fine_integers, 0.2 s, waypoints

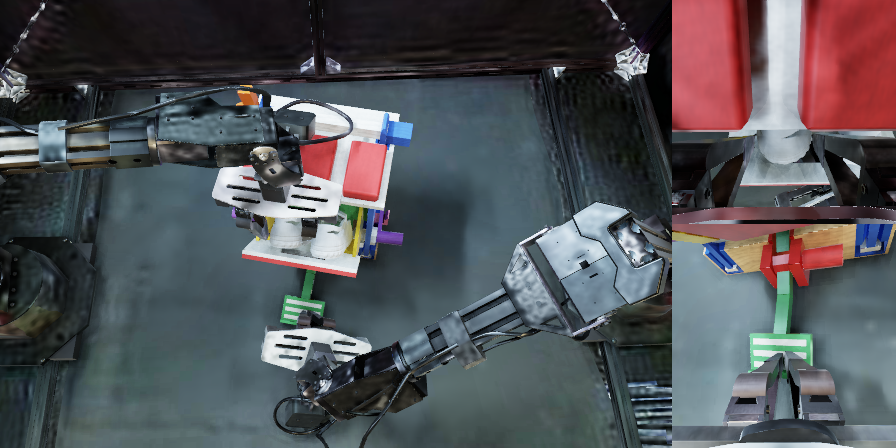R -45 32 23, 60 22 -77, -9 -94 -34, 0. L 38 52 170, -6 -2 -100, -20 -98 3, 44. Camera -231 -17 837, 39 0 -92, -3 -100 -1
-4531,3222,2339,-26881,2840,-8760,0,3794,5246,16996,30996,-3203,-979,4419

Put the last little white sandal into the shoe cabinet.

-4586,3130,1921,-26898,2868,-8919,0,4247,4767,16740,30908,-3249,-873,0
